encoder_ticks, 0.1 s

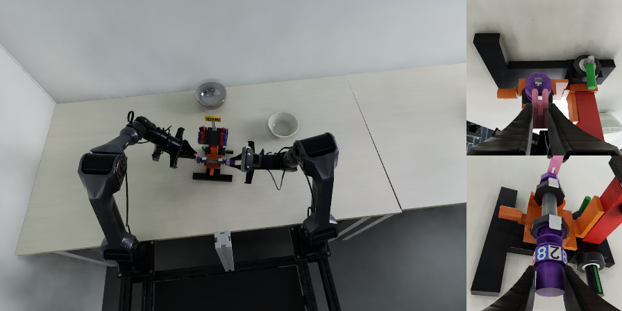R joints 14 118 -37 -67 -56 -4, 316 -65 58, 30 82 -49, 94 -18 29, 22. L joints -10 117 -75 -48 62 -60, 347 96 94, -9 -66 -75, 98 -18 4, 12. Camera -156 -33 998, 47 -3 -88, -9 -100 -1
2203,3391,1626,1286,1407,2002,22,1935,3384,1200,1499,2756,1369,12

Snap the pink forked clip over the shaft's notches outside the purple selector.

2203,3391,1626,1286,1407,2002,0,1933,3389,1203,1494,2751,1377,0
